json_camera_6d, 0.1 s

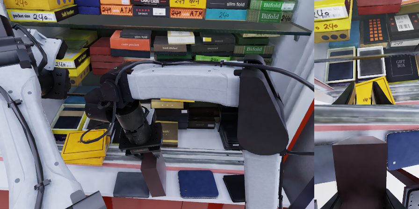R -21 135 532, 23 70 67, 97 -16 -16, 40. L -237 -49 496, 5 -3 100, 99 10 -5, 18. Camera 538, 2 -83 -55
{"right": {"position": [-0.021, 0.135, 0.532], "rotation": [0.007, -0.694, 0.720, 0.974, -0.157, -0.161], "gripper": 0.040}, "left": {"position": [-0.237, -0.049, 0.496], "rotation": [0.101, -0.994, -0.031, 0.994, 0.103, -0.045], "gripper": 0.018}}

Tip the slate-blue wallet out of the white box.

{"right": {"position": [0.005, 0.131, 0.530], "rotation": [-0.018, -0.702, 0.712, 0.949, -0.237, -0.209], "gripper": 0.037}, "left": {"position": [-0.237, -0.049, 0.497], "rotation": [0.101, -0.994, -0.031, 0.994, 0.103, -0.045], "gripper": 0.019}}
